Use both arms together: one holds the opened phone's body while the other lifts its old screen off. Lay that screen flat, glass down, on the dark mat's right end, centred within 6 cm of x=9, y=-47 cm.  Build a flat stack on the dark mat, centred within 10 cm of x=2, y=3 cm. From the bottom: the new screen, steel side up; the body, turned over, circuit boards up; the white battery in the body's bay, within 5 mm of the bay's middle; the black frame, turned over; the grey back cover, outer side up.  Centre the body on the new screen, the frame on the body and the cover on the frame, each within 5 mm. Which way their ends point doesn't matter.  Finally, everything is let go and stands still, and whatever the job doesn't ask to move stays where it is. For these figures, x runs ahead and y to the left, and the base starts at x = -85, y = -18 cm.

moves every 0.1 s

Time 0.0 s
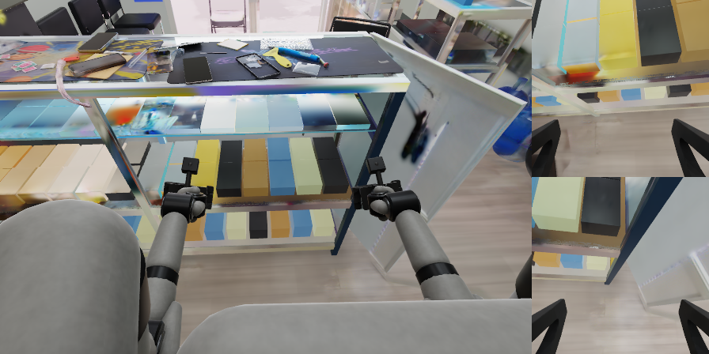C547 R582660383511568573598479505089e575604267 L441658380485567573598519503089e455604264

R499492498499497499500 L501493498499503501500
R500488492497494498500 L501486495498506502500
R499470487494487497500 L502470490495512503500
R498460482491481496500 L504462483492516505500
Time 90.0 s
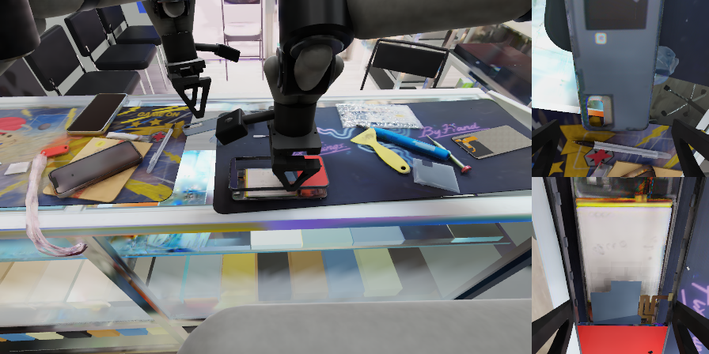C547 R513584326499600501494499600075e579504291 L466579367511596475537473411088e454510293

hold
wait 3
R500503500
R500505500
R501507499
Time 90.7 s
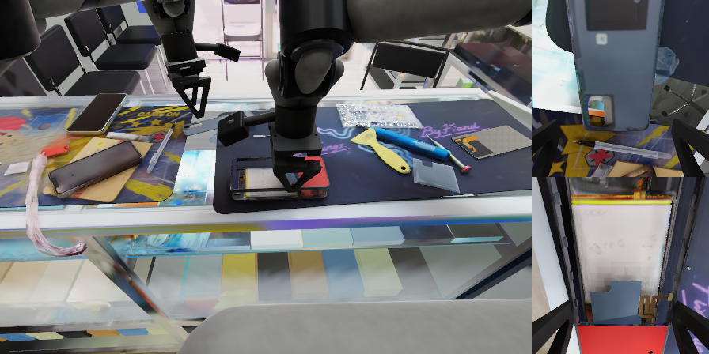C547 R513585326499600501495499600075e579505291 L466579367511596475537473411088e454510293

R500508499
R499508499
R498506499e496498500
R499505499e496496499
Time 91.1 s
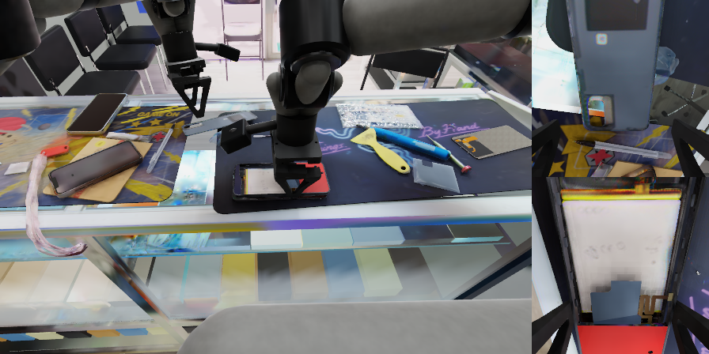C547 R514589326500600501496499600075e579506292 L466579367511596475537473411088e454510293

R498503499
R496500499
R497500499
R497500499
R497499499
R498499499
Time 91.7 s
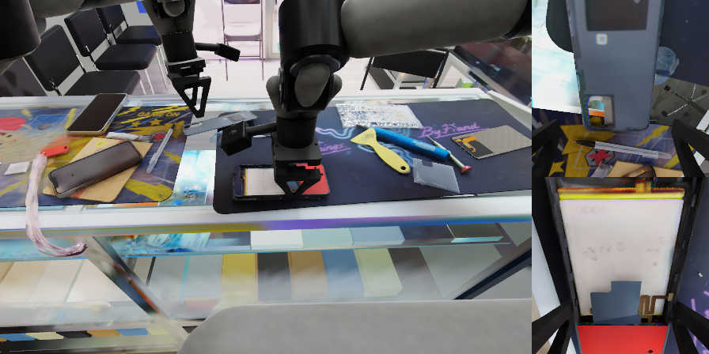C547 R514589326500600501496499600075e578506292 L466579367511596475537473411088e454510293

R498500499
R498500499
hold
hold
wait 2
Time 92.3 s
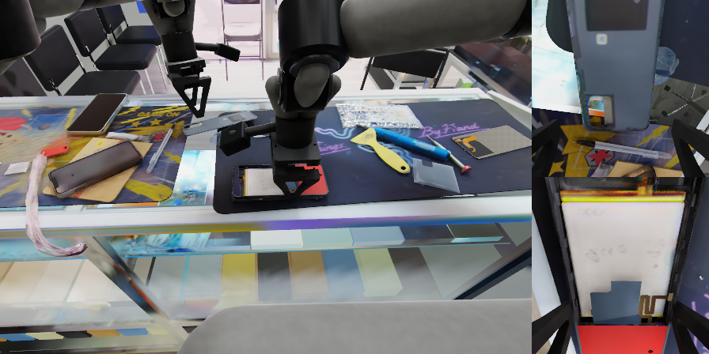C547 R513589326500600501495499600075e578506292 L466579367511596475537473411088e454510293

R500500500500501500514
R500500500500501500510
R500499500500500500507
hold
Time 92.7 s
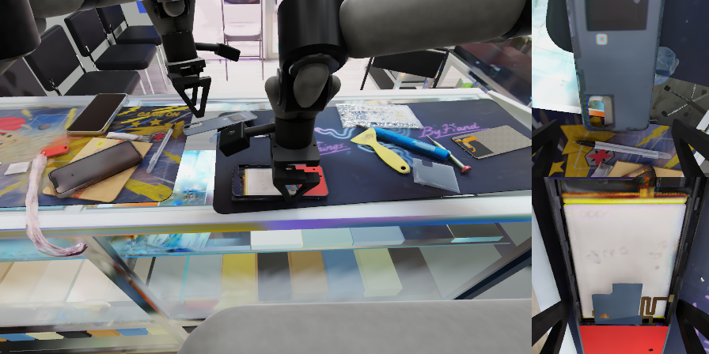C547 R513589326500600501495499600084e578506292 L466579367511596475537473411088e454510293

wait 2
R500498500
R500495500
R497487500
R494480501
R490475502
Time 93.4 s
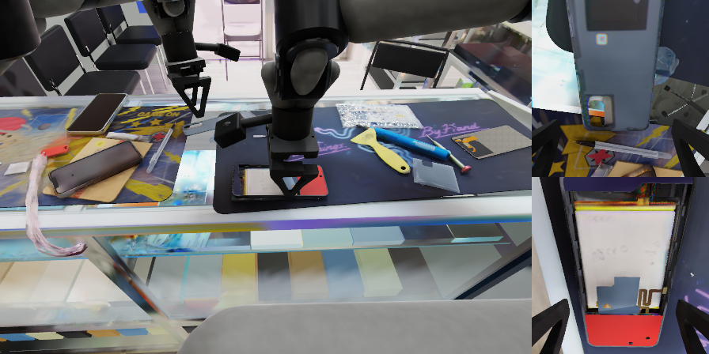C547 R512584326499600500495500600084e577503290 L466579367511596475537473411088e454510293

R490474501
R491480500500499500505
R493486499500499500505
R497494500e494492495
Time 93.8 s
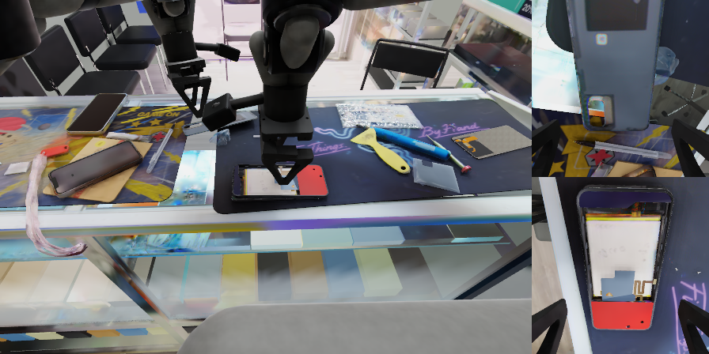C547 R509577326499600500495500600088e575499289 L466579367511596475537473411088e454510293

R498497500e496494496
hold
hold
hold
L501503499500500501495
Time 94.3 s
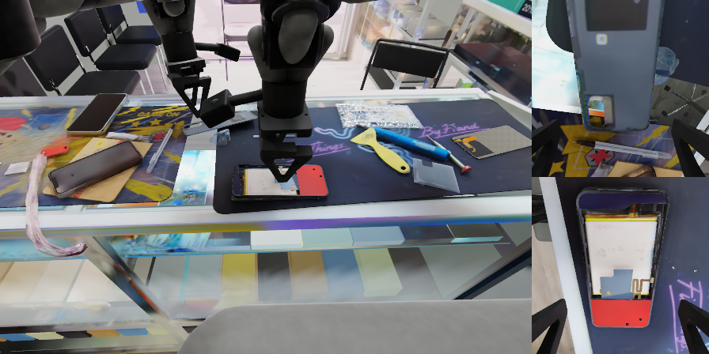C547 R509576326499600501495499600088e574498288 L466579367511596475537473411088e454510293

L501506499500500501495
L502511497
L504514496
L503514495
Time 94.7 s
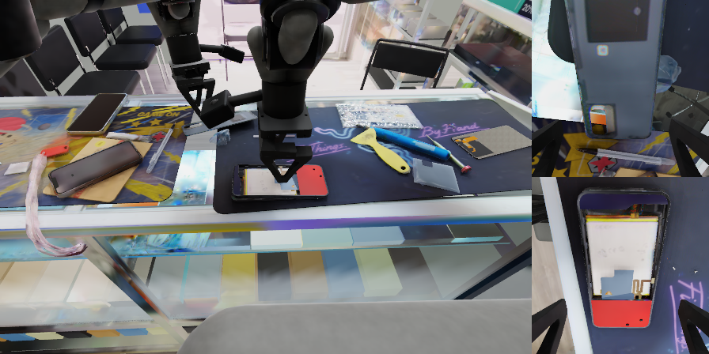C547 R509577326499600500495500600088e574498288 L468580368510597477536475410084e454510293

L499512496
L499511495e504499500
L499510496e504498500
L499508498
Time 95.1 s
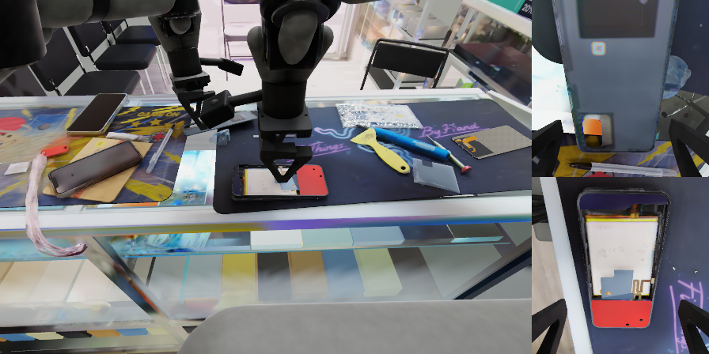C547 R509577326499600501495499600088e574498288 L467585366510596475538473411084e454511293

L502505499
L501506498
L500507497
L500505497
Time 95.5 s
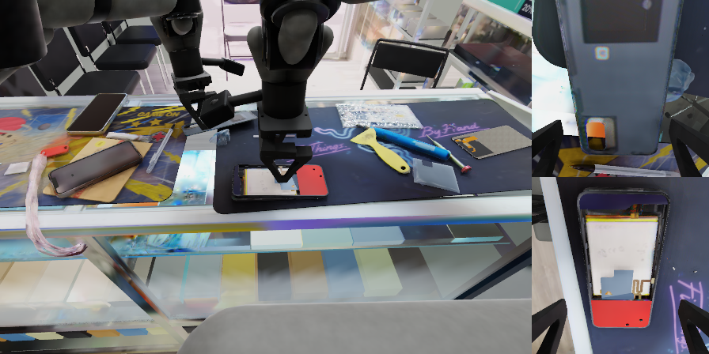C547 R509577326499600501495499600088e574498288 L467586367510597476537474411084e454511293

L500504497
L500504497
L499504497
L499504498
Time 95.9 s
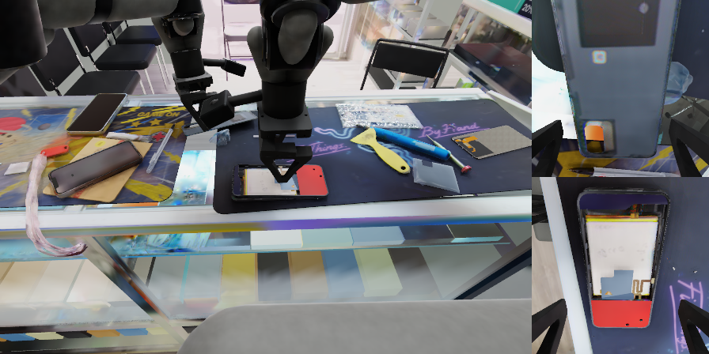C547 R509577326499600501495499600088e574498288 L468586366510597476537474411084e454511293

L500503499
L499501499
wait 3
L500501500
L500502499
L500503499500500500495
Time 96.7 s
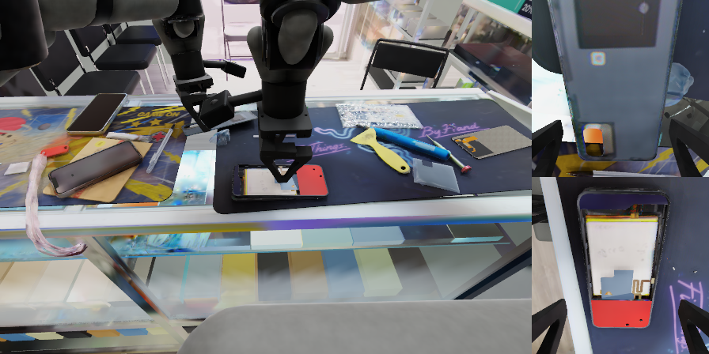C547 R509577326499600501495499600088e574498288 L468587366510596476536474411083e454512294

L501504499500500500495
L500504499500500500492
L500502499500500500492
L500501500500500500492
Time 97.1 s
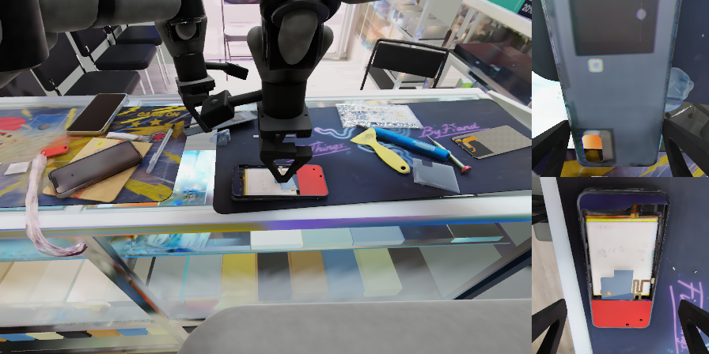C547 R509577326499600501495499600088e574498288 L469587366510596476536474410072e454512294

L499501500500500500492
L498501500500500500492
L499501500500500500492
L499501500500499500495
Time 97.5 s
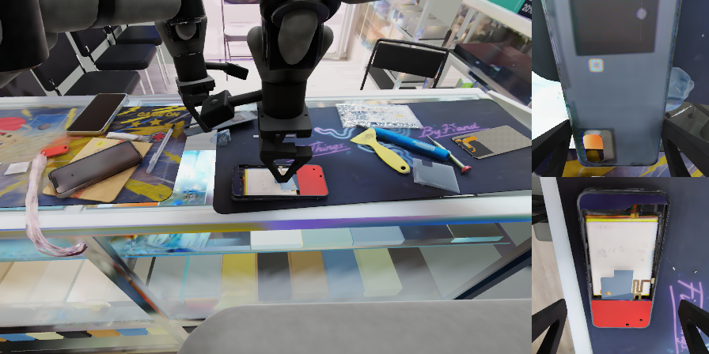C547 R509577326499600501495499600088e574498288 L469587366510596476536474410071e454512294

L499501500500500500506
hold
hold
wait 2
R501503500500500500495
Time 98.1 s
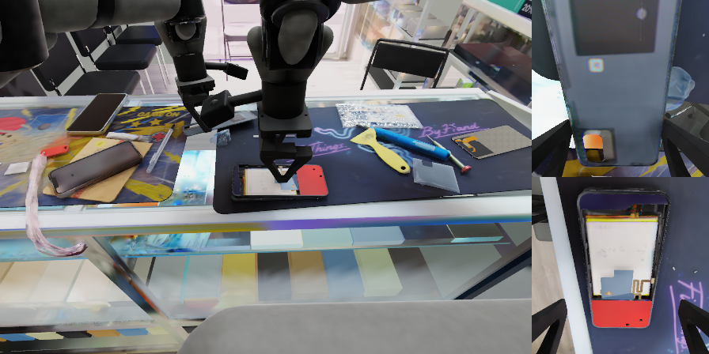C547 R509577326499600501495499600088e574498288 L469587366510597476536474410071e454512294

R503506500500501501495
R508512500499501502500
R510517499498500503500
R510514500
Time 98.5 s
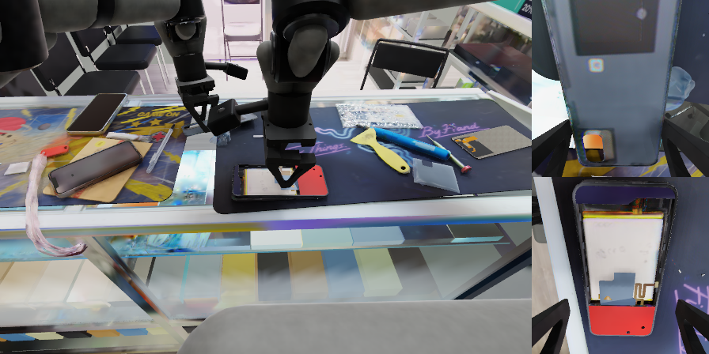C547 R511581326497600500495500600084e576500288 L469587366510597476536474410071e454512294

R507511500
R504510500
R505513499500500501500
R504510500
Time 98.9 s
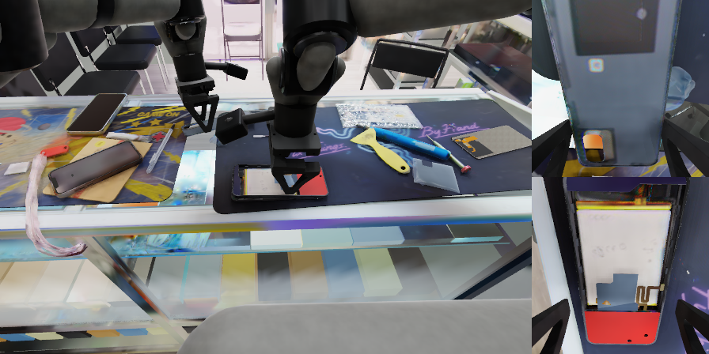C547 R512584326496600500494499600084e578502289 L469587366510597476536474410071e454512294

R503508500
R502508500
R502509500
R501508499
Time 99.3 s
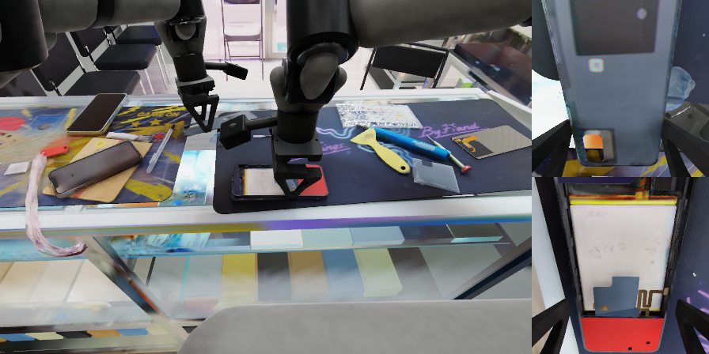C547 R513587326496600500495499600084e579503290 L469587366510597476536474410071e454512294

R500506500
R500505500
R501504500
R501503500
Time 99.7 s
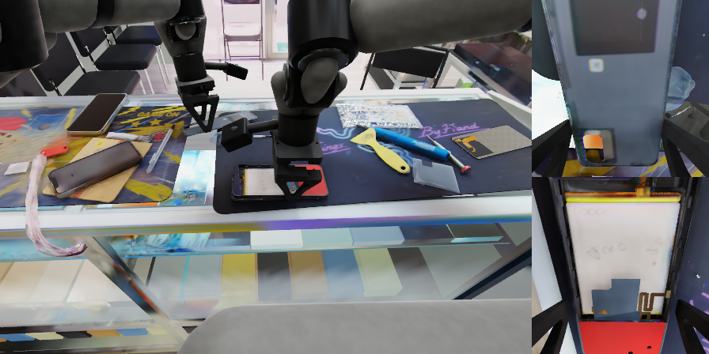C547 R513588326496600500495499600084e579504290 L469587366510597476536474410071e454512294

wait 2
R500502500
R500503500
R500503500
R501503500
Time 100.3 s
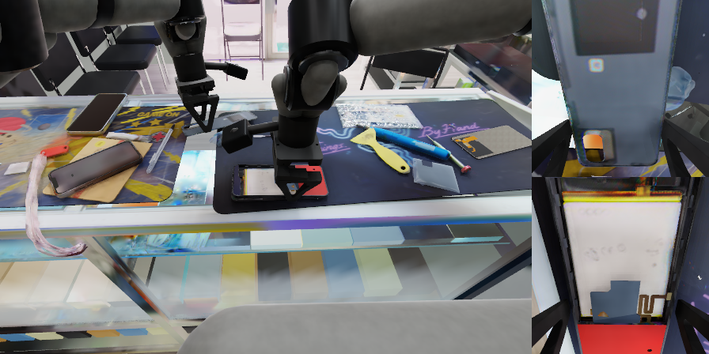C547 R513589326496600500495500600084e579505291 L469587366510596476536474410071e454512294

R500502500500501501495
R500501500500501501495
R499500499499500500490
R499499499499500500490
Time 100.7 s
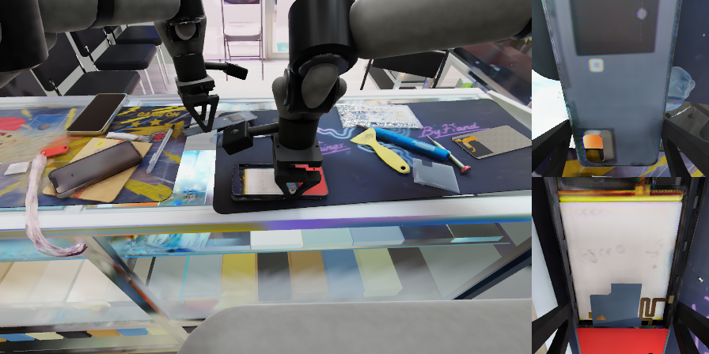C547 R513590326496600501495499600076e579505291 L469587366510596476536474410071e454512294

R499498500500500500490
R500499499499500500490
R500500500500500500495
R500500499500500500495
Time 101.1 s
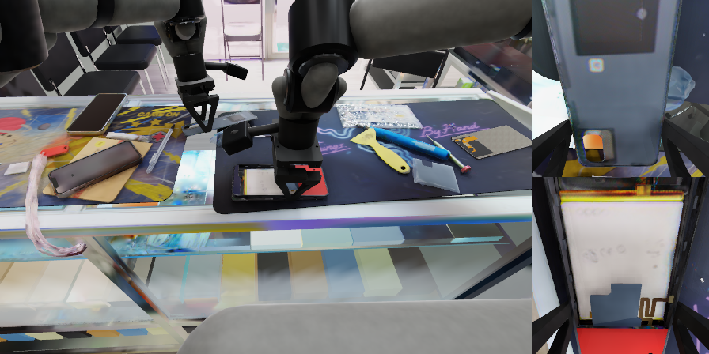C547 R513590326496600500495500600075e579505291 L469587366510596476536474410071e454512294

R500500501500500500495
R500500501500500500505
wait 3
R500499500
R500497500500500499500
R500495500500500498500
R501494500500500497500
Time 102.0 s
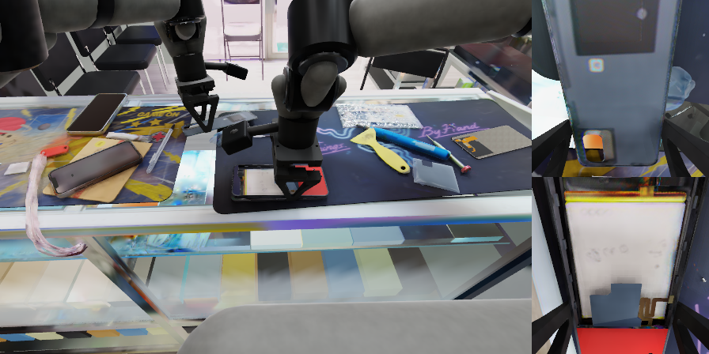C547 R513589325496600499495501600075e579505291 L469587366510596476536474410071e454512294

R501494501501500497500
R501495501501500497500
R501497501
R501498502
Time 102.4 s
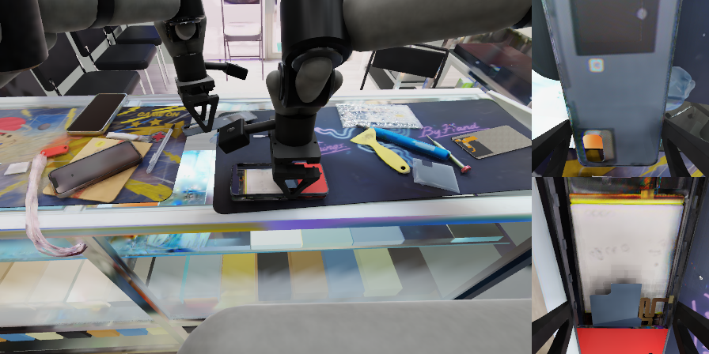C547 R513588325498600499495500600075e578503290 L469587366510596476536474410071e454512294

R502499502
R502499501
R502499501
R502499501
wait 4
R499501500
R498501500
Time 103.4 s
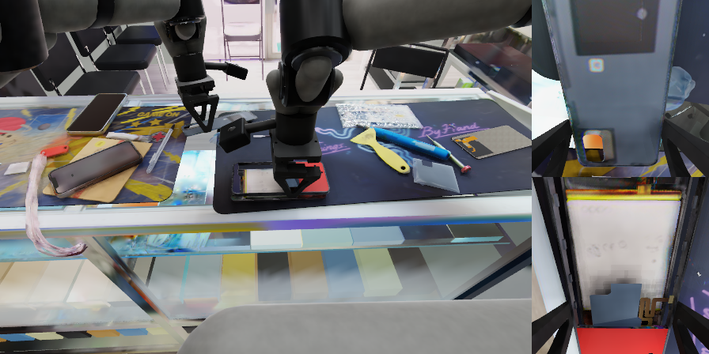C547 R513588326499600500495500600075e577503290 L469587366510596476536474410071e454512294

R497503500
R497504500
R497504500
R497504500
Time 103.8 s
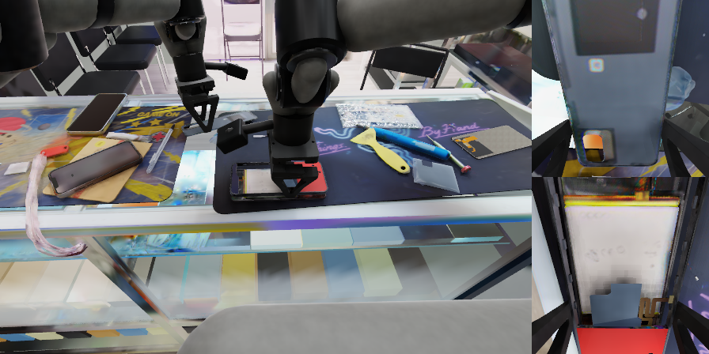C547 R512588326500600501495499600075e576504291 L469587366510596476536474410071e454512294

R498503500
R498502499
hold
hold
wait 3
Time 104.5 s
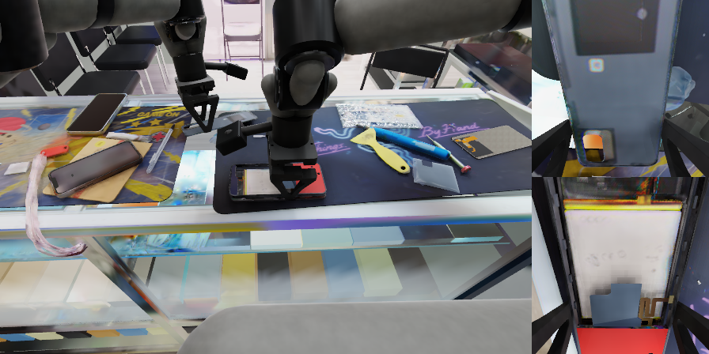C547 R512589326500600500495500600075e576504291 L469587366510596476536474410071e454512294

hold
hold
hold
R500500500500500500514
R500500500500500500510
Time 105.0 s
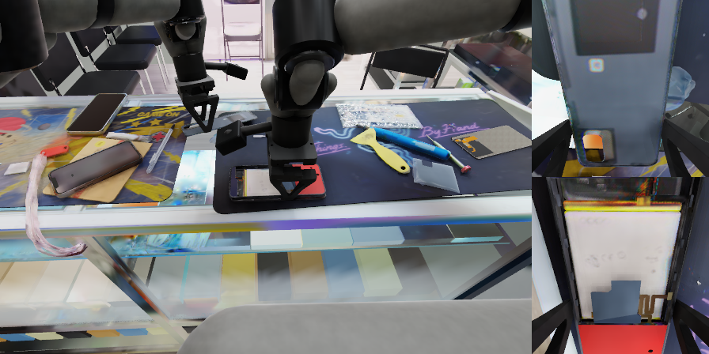C547 R512589326499600500495499600081e576504291 L469587366510596476536474410071e454512294

R500500500500500500507
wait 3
R500498500
R500495500
R498487500
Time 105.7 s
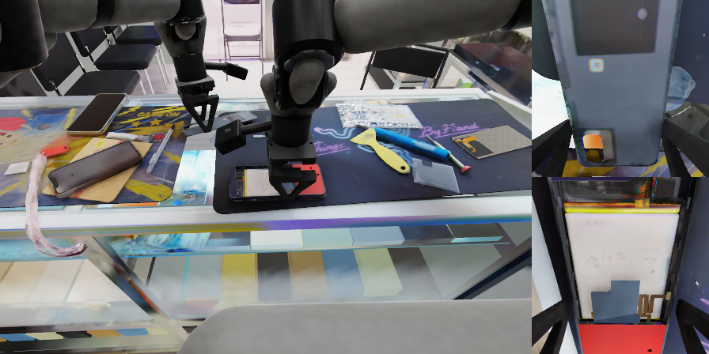C547 R512588326499600500495500600084e576504291 L469587366510596476536474410071e454512294

R496481499
R493474501
R492473500
R493479500501500500505
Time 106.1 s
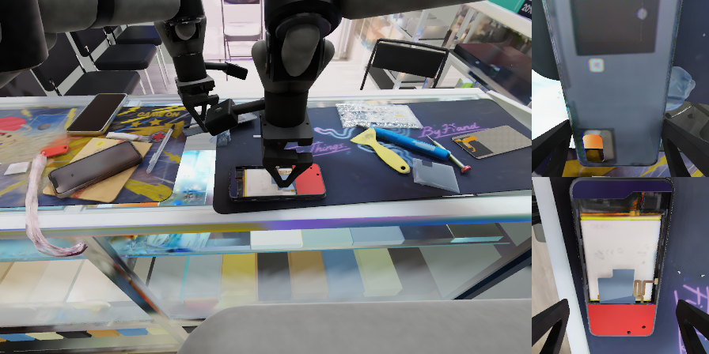C547 R509579326499600501495499600085e574500289 L469587366510596476536474410071e454512294

R495486499501500500505
R499495498
R499497499e496494496
Re496495496
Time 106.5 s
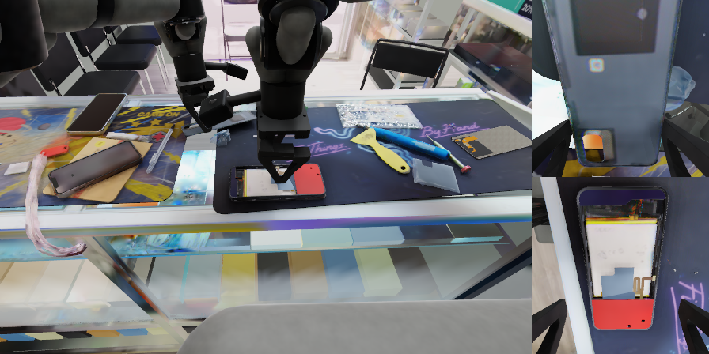C547 R508576326499600501496499600088e573498288 L469587366510596476536474410071e454512294

hold
hold
hold
hold
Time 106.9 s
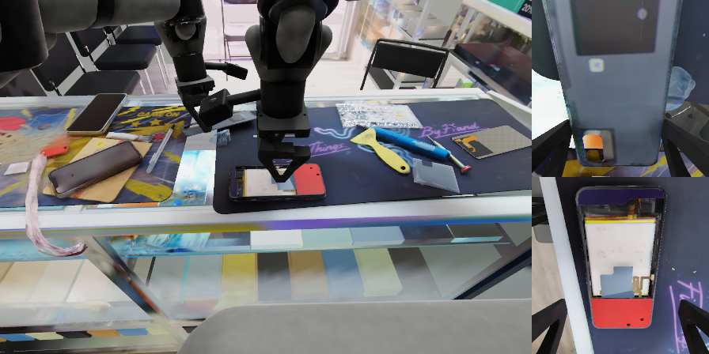C547 R508576326499600501496499600088e573497287 L469587366510596476536474410071e454512294

hold
hold
R502498501500500503500 L500497500
R503496502500500507500 L499494501
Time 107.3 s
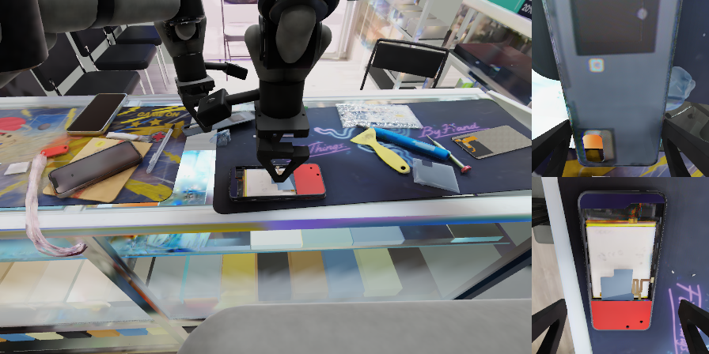C547 R508576325497600501495499600088e575497286 L469587366510596476536474410071e454512294

R508490505499500516500 L500486502
R512485509500501523500 L500479503
R518483512499503527500 L505472501503500495500
R519483512499503528500 L511469499505501491500
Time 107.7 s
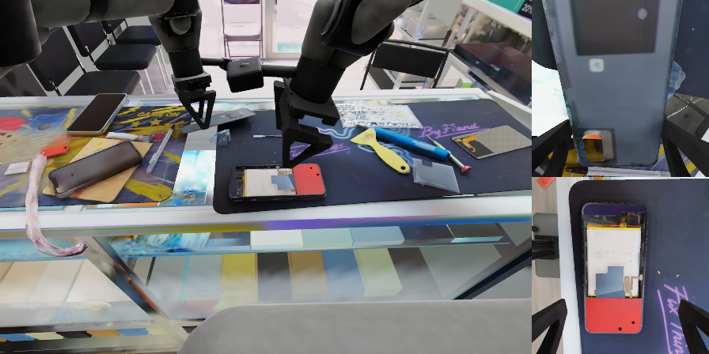C547 R510570329465594500494498600088e592500279 L469584365514596475536471411071e452510292

R519482512499503529500 L518469493508502483500
R519482510498502528500 L521471491510502478500
R519483510498502528500 L522472486510501474500
R519483510498502528500 L522473487511500473500
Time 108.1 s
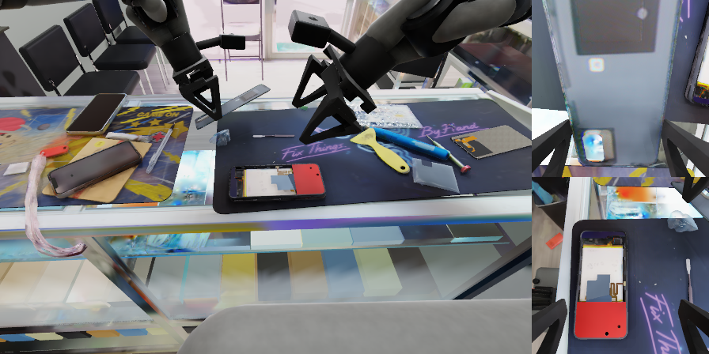C547 R515562333431572499495497600088e607507268 L479575360543589485524473407071e440507283

R519483509498501528500e524521481 L523476485511501473500
R519483510499501528500e520521485 L523478484510501473500
R519486510498502529500 L523476484510501473500
R519488509497502528500 L523475485511501473500
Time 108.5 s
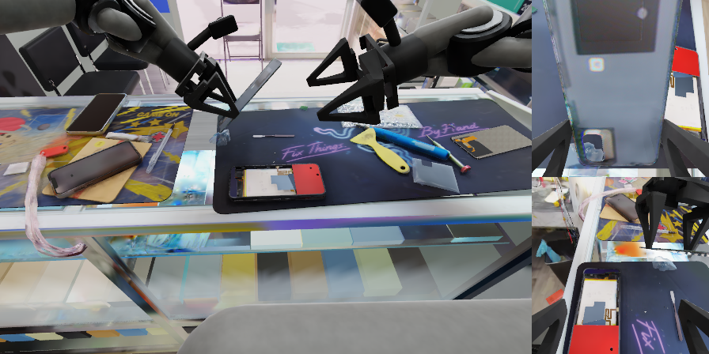C547 R520553336407538498496497600088e614514263 L489568353574567494513478403071e429510272

R520486512498502527500 L523476485511502473500
R518484511499501527500 L523476484510502474500
R508489508498501521500 L524476484510501474500
R499494506498501515500 L524476483510501473500
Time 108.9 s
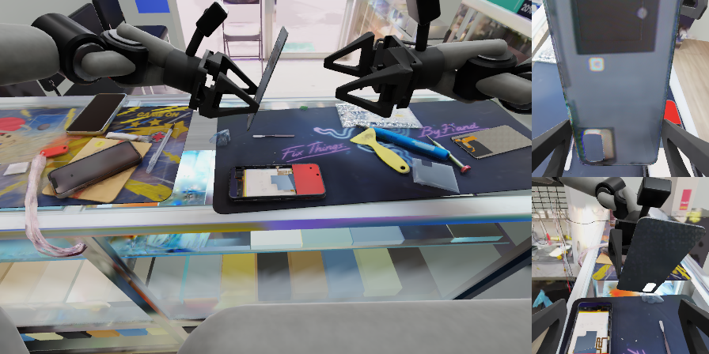C547 R525547340400506499499499600088e616520264 L500559346594534500504489401071e423514266

R490495503500500509500 L524478483509502474500
R485498502500499504500 L524482483508502475500
R488500501 L525484488507501480500
R493500501 L525487491505501486500
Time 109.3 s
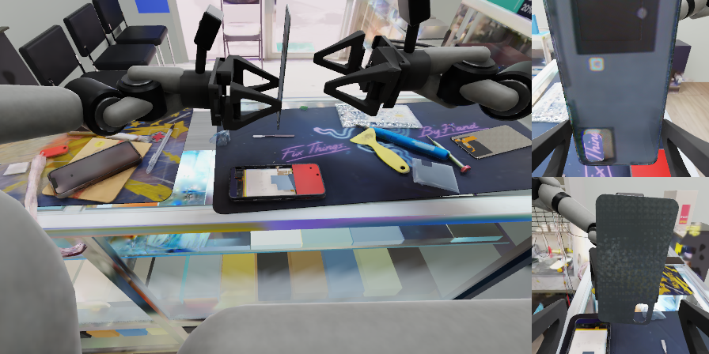C547 R520546340400499498498498600088e616523266 L508554341600504501502498400071e420520266

R498500501 L520490496504501493500
L517491497503502497500
L510493498e499504503
L505493499e499503500
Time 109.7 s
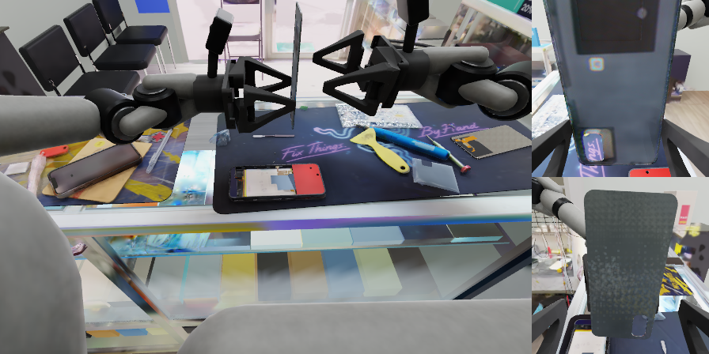C547 R520546340400499498498498600088e616523267 L513553340600499501501499400071e420523268

L503495499
L501496500
L501495500
L501495500
L501497500
L501497501
L501497501
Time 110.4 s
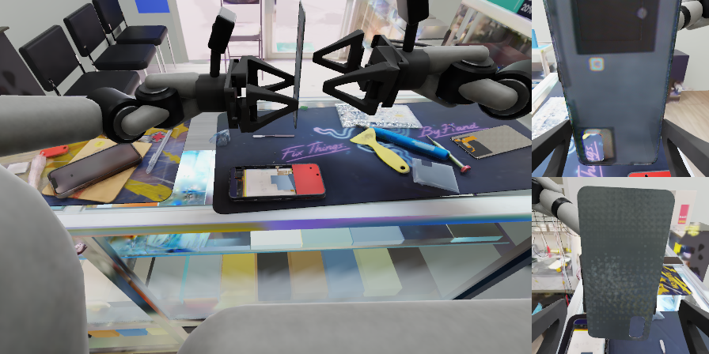C547 R520546340400499498498498600088e616523267 L513553340600499500500500400071e420523268

L501498500
hold
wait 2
R497501500500501500500
R495502499499502499500
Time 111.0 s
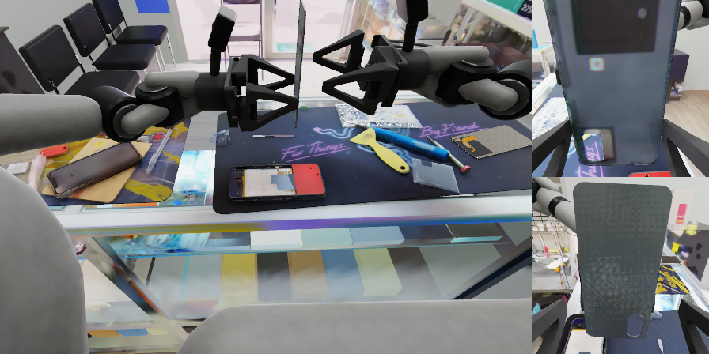C547 R520546341400500500500498600088e616523267 L513552340600499500500500400071e420523268

R490503497498502499500
R489502497
R490502497498501500500
R490500497499500500495
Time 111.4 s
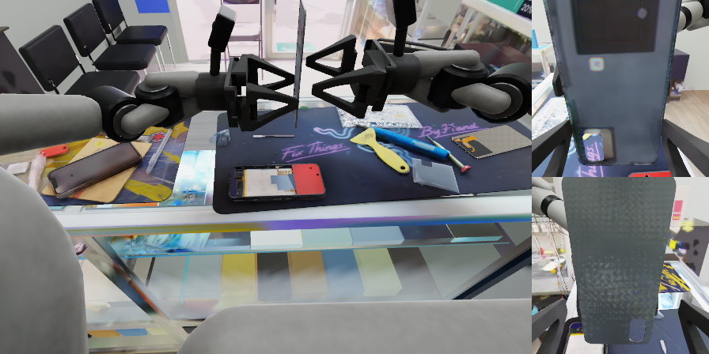C547 R517547341400500503503501600088e615523267 L513552340600499500500500400071e420523268

R490500497499500500495
R490500498
R492500497
R494500497
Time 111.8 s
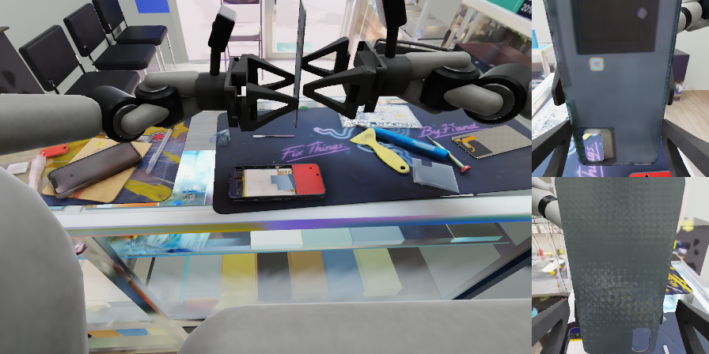C547 R514548341400500503503501600084e615524268 L513552340600499500500500400071e420523268

R495499498
R495499498
R496499498
R498500498
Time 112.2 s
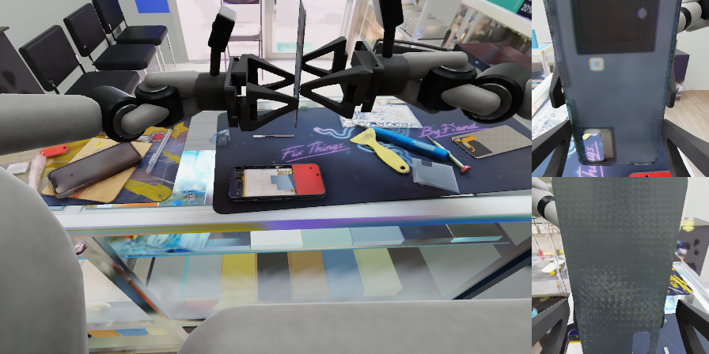C547 R513548341400500503503502600084e615524269 L513552340600499500500500400071e420523268

R498500498
R498500498
R499499498
hold
hold
